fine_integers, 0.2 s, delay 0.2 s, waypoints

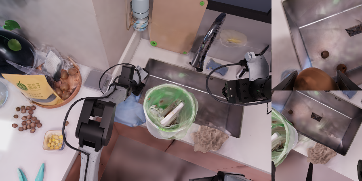R 283 -295 315, 45 -1 -89, 2 -100 2, 98. L 517 4 -6, 47 -46 -75, -73 -68 -4, 45. Camera 54 56 842, 45 -3 -89, -10 -99 -2
28339,-29499,31534,30374,377,7305,9817,51686,369,-649,24928,-11154,9606,4518

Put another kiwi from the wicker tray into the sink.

28334,-29491,31548,30375,377,7311,9820,53432,-3015,-6568,23391,-13591,9828,4326
